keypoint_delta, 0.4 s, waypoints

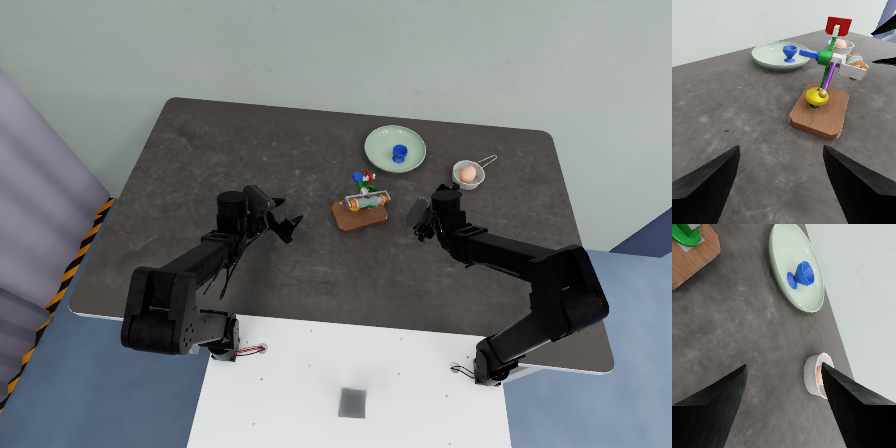R 268 815 563, 3 55 83, 44 -76 48, 65. L -110 796 521, 65 43 63, 70 0 -72, 69. Camera 911, 1 86 52, 100 -1 0

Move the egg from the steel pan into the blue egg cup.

R527487543554532456486529494 L500500500504500497497500503
